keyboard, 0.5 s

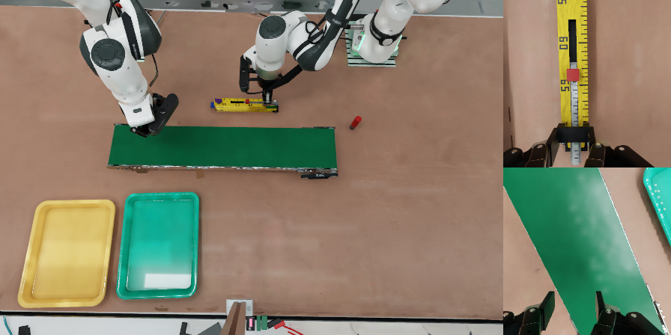R -298 873 429, 0 100 0, -44 0 -90, 50. L 65 971 590, 0 100 0, 2 0 100, 36. Camera 1036, 1 95 32, 100 -1 0

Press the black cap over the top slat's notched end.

R> x1 L> d1 f7 x36
